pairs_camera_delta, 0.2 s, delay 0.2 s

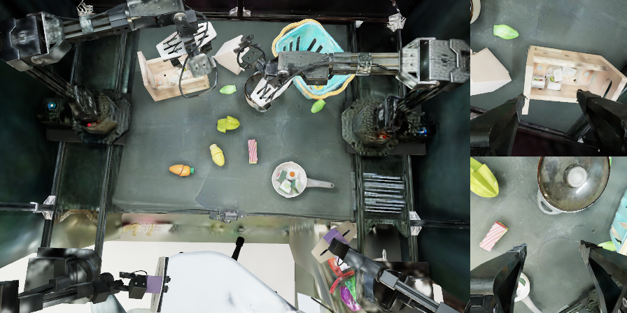R 108 -179 882, -3 13 99, 70 -71 12, 57. L -127 -278 832, -1 19 98, -89 45 -10, 56. Camera 994, 1 -20 -98

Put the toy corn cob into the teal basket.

R: position x=-84 y=+96 z=+11 rotation rx=+2.2 ry=+0.3 rz=+12.2 grip=+1 | L: position x=-2 y=-4 z=+1 rotation rx=+0.1 ry=-0.5 rz=-0.7 grip=+1
